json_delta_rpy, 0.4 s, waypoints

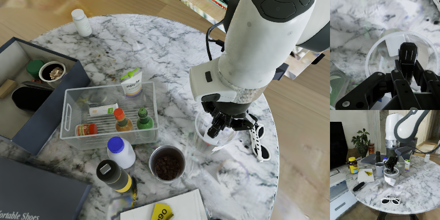R 497 273 143, -2 3 -100, -17 99 3, 24. Camera 743 343 630, -30 -34 -89, -75 66 0

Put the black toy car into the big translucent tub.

{"arm": {"position": {"x": 3.6, "y": -3.9, "z": -19.3}, "rotation": {"roll": -2.0, "pitch": -0.9, "yaw": -1.2}, "grip": 0.00}}
